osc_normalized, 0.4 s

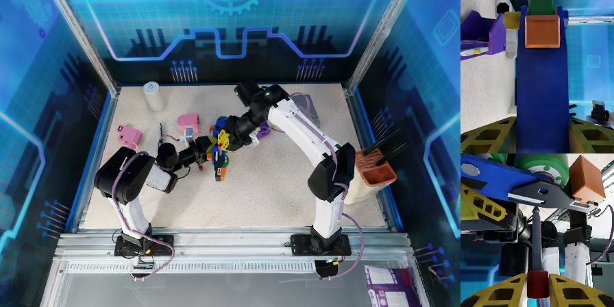R 264 27 250, -25 69 -68, -93 -37 -3, 14. L 333 60 149, 50 -87 -1, 0 -1 100, 33. Camera -164 -8 951, 49 1 -87, 0 -100 -2

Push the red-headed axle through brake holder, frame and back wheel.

[0.001, -0.003, 0.001, 0.003, 0.009, 0.010, 1.00, 0.000, 0.000, 0.000, 0.000, 0.000, 0.000, 0.59]
